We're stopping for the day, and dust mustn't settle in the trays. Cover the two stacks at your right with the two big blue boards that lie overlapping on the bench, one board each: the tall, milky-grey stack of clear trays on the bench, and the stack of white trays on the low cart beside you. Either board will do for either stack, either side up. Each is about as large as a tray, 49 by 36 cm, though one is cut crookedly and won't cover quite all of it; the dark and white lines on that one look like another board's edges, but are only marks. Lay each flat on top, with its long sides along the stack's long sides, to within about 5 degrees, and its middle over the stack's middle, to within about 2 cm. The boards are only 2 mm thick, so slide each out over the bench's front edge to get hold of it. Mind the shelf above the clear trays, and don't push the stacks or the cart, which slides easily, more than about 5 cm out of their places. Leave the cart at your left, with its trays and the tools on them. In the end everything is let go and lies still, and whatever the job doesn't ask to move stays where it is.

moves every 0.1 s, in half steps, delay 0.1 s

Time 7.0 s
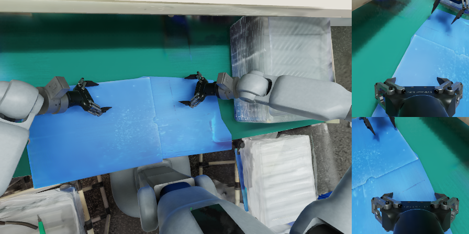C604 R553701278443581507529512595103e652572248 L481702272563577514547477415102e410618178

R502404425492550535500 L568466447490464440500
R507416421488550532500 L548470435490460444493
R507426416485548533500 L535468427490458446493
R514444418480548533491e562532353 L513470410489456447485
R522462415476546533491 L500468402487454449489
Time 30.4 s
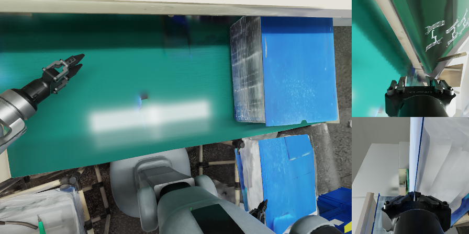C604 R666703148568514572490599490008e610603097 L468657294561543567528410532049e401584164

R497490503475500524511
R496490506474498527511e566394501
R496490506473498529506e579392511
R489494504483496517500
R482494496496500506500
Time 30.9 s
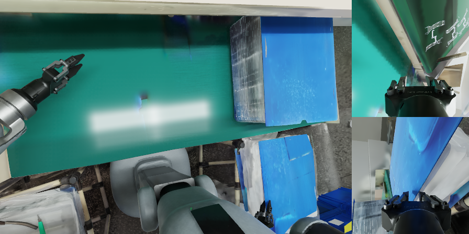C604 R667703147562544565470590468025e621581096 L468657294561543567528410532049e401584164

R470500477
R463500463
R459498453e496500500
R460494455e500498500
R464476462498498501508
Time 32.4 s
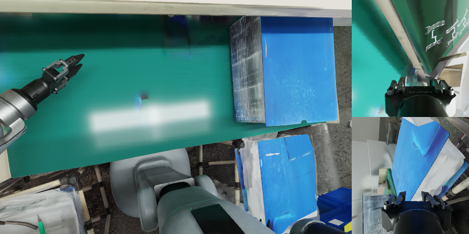C604 R652689133561546565468589467039e620567096 L468657294561543567528410532049e401584164

hold
hold
hold
hold
hold
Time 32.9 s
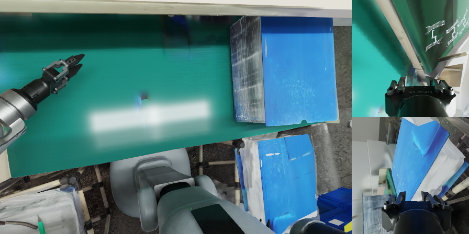C604 R652689133561546565468589467039e620567096 L468657294561543567528410532049e401584164

hold
hold
hold
hold
hold
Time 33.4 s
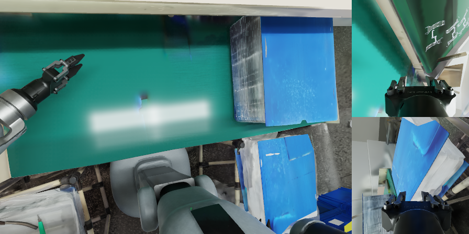C604 R652689133561546565468589467039e620567096 L468657294561543567528410532049e401584164

done
